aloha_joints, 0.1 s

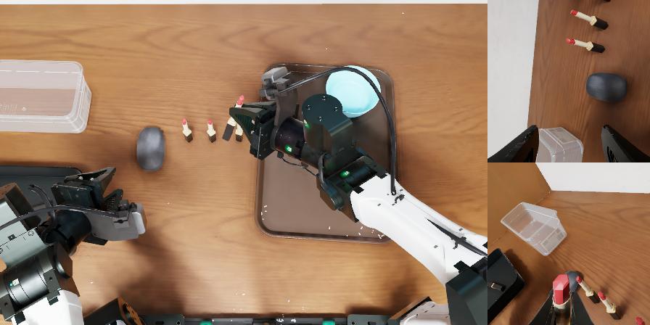R joints 33 89 51 20 -22 22, 360 52 226, 54 79 -30, 64 -61 -46, 9. L joints 29 44 38 -44 44 107, 237 257 211, 75 -35 -56, -62 -11 -77, 41. Camera 26 42 908, 34 0 -94, 0 -100 0
[0.514, 0.770, 0.661, -0.769, 0.772, 1.873, 0.45, 0.579, 1.559, 0.883, 0.357, -0.387, 0.381, 0.10]

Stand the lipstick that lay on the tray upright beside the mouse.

[0.614, 0.921, 0.781, -0.908, 0.750, 1.990, 0.44, 0.609, 1.657, 0.832, 0.466, -0.363, 0.176, 0.02]
